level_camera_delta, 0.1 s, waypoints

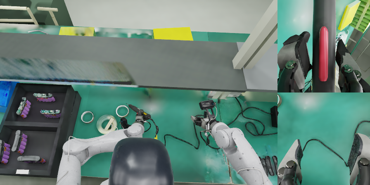R 325 1023 397, -28 69 67, 96 17 23, 71. L 25 1217 490, 16 61 77, -11 -77 63, 35. Camera 1376, 0 88 47, 100 0 0

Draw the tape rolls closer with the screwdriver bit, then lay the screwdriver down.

R500500500501500500501 L515516487501514518465
